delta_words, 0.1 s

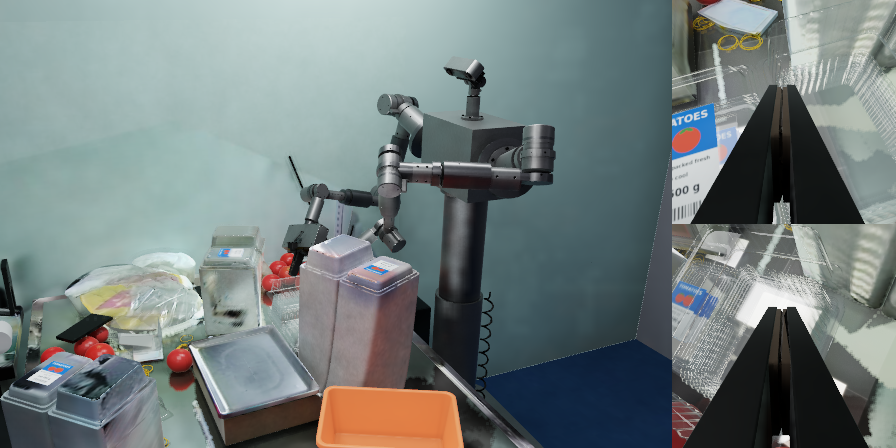R -136 825 1810, -29 72 -63, -72 26 64, 0. L -87 831 1704, -76 63 -15, -14 7 99, 0. Camera 969, 0 34 94, 100 0 0

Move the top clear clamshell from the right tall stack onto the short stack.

R down 23 near 2 tipaway 0 L left 2 down 23 tipaway 0
